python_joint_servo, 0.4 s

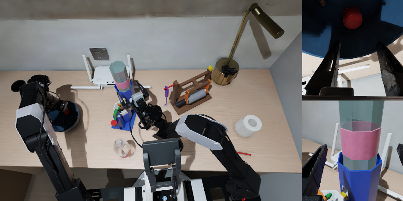R joints 56 131 -71 -79 -28 -13, 403 95 219, 88 44 18, 44 -90 0, 83. L joints 17 128 -118 60 -4 -142, 431 444 82, 22 6 -97, 38 91 15, 41. Camera 1 15 851, 47 -1 -88, -12 -99 -5
right.servo_j([0.977, 2.279, -1.242, -1.376, -0.485, -0.232])
right.gripper.move(0.083)
left.servo_j([0.296, 2.234, -2.061, 1.040, -0.063, -2.486])
left.gripper.move(0.041)

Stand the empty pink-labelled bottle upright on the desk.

right.servo_j([0.958, 2.325, -1.337, -1.325, -0.469, -0.228])
right.gripper.move(0.084)
